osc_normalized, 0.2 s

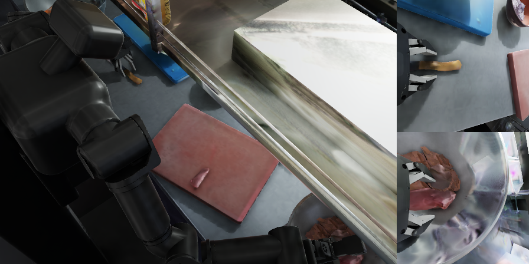R 405 -678 63, 58 -33 -74, -54 -84 -5, 79. L 348 418 20, 5 -46 -89, -100 -10 -1, 50. Camera -113 -656 1171, 36 45 -82, 78 -62 0

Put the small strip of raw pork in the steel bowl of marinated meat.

[-0.001, 0.001, -0.002, 0.001, 0.005, -0.002, -0.49, 0.002, -0.002, 0.003, 0.000, 0.000, 0.000, 0.02]
